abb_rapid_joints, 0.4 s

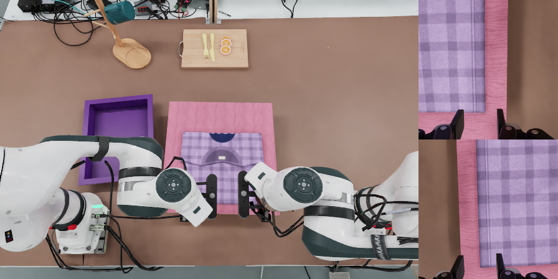R joints 64 -24 26 -156 12 138 -8, 12 -125 209, 4 8 -100, 100 -3 4, 38. L joints -75 -11 -15 -149 -1 138 3, 16 104 185, 3 1 -100, -100 3 -3, 38. Camera -87 23 1038, 35 1 -94, -1 -100 -1
T_ROB_R: MoveAbsJ [64.1,-24.4,25.9,-156.0,11.6,138.3,-8.0], vmax, fine, tool0;
T_ROB_R: g_MoveTo 37.8;
T_ROB_L: MoveAbsJ [-74.7,-11.3,-14.8,-149.1,-0.9,137.6,3.1], vmax, fine, tool0;
T_ROB_L: g_MoveTo 38.0;

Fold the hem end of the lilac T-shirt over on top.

T_ROB_R: MoveAbsJ [65.2,-20.2,24.2,-155.3,11.3,136.1,-8.9], vmax, fine, tool0;
T_ROB_R: g_MoveTo 38.4;
T_ROB_L: MoveAbsJ [-75.6,-10.8,-13.8,-148.3,-3.1,137.4,4.2], vmax, fine, tool0;
T_ROB_L: g_MoveTo 38.1;
